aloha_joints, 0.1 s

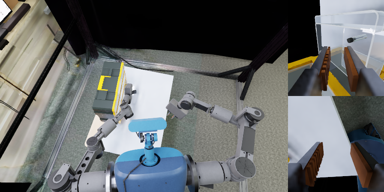R joints 41 61 -85 -82 -76 -84, 393 -192 155, -6 29 -96, -67 -72 -17, 30. L joints -22 109 -19 -27 33 27, 675 93 118, 79 -14 -60, -59 11 -80, 15. Camera 5 23 1284, 45 -3 -89, -8 -100 -1
[-0.391, 1.909, -0.329, -0.464, 0.568, 0.475, 0.22, 0.710, 1.059, -1.482, -1.426, -1.320, -1.467, 0.44]

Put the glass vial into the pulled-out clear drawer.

[-0.438, 1.837, -0.481, -0.474, 0.655, 0.455, 0.24, 0.710, 1.059, -1.482, -1.426, -1.320, -1.467, 0.44]
